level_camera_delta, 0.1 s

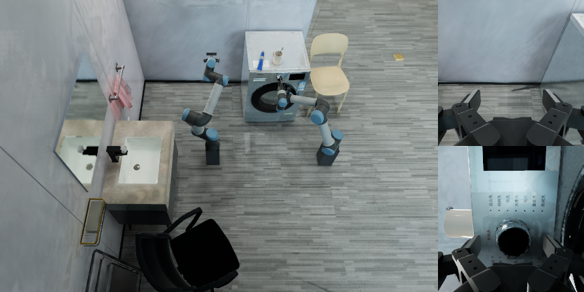R 587 2514 2233, 0 0 100, 0 100 0, 85. L -63 2303 2282, 0 64 76, 100 0 0, 85. Camera 3286, 0 86 51, 100 0 0

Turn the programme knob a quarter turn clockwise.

R499469470500500500500 L500500500500500500501
